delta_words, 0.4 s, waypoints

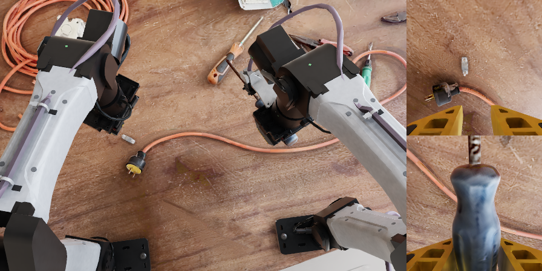R 143 697 180, 2 100 -2, 83 -1 56, 29. L -159 694 198, -1 100 -1, 46 1 89, 22. Camera 814, 0 97 22, 100 0 0

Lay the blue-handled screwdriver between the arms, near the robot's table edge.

R left 66 down 19 near 137 ccw 27 close 29 L right 0 tipaway 0 open 1
